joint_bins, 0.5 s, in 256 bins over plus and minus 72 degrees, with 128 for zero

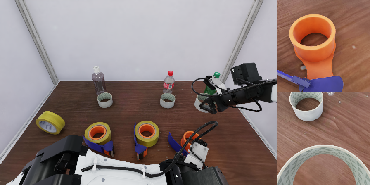R joints 8 86 57 -23 -16 -20, 380 -300 137, 55 36 -76, 56 -83 1, 78. L joints -86 142 111 -19 -43 -38, 160 -180 60, 72 -41 -57, -51 -86 -2, 65. Camera -80 6 575, 77 0 -63, 0 -100 0

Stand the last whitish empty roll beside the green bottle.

118 164 147 147 136 138 198 144 92 100 102 155 157 181
